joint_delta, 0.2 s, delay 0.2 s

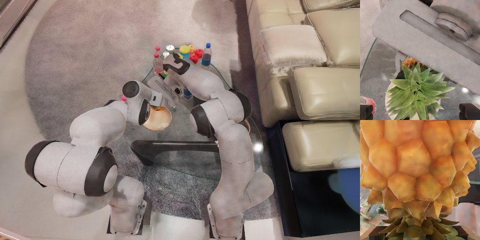R joints 26 35 -4 -94 58 95 74, 502 142 220, -56 66 -49, -62 -74 -28, 54. L joints -10 -19 -3 -157 -8 167 55, 459 154 288, 47 -12 -88, -26 -97 0, 78. Camera -181 -21 1175, 51 2 -86, 4 -100 0

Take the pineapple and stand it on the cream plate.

R500497500496500501498460 L485555511515488543510501
